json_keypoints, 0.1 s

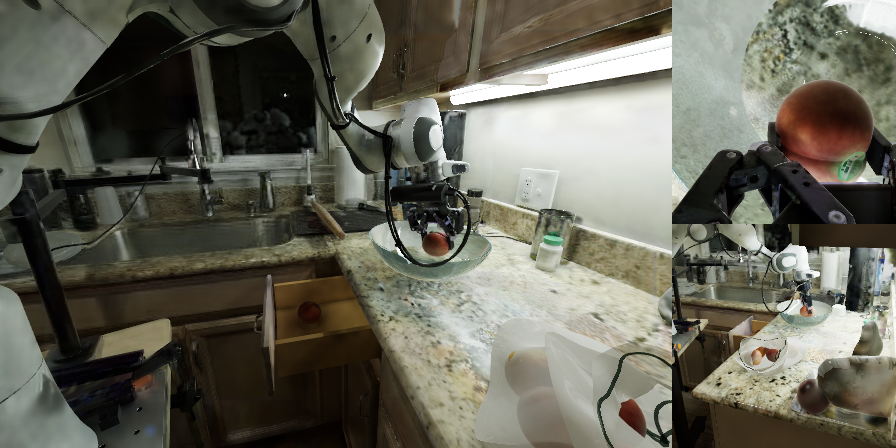R 751 80 82, 19 -13 -97, -23 96 -17, 63. Camera 208 -344 350, 47 82 -31, 87 -50 -1
{"arm": {"points": [728.7, 96.3, 198.8, 760.8, 40.7, 89.2, 741.4, 120.2, 74.7]}}

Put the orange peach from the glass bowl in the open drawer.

{"arm": {"points": [690.2, 108.5, 264.9, 721.8, 54.3, 154.5, 701.6, 133.6, 140.9]}}
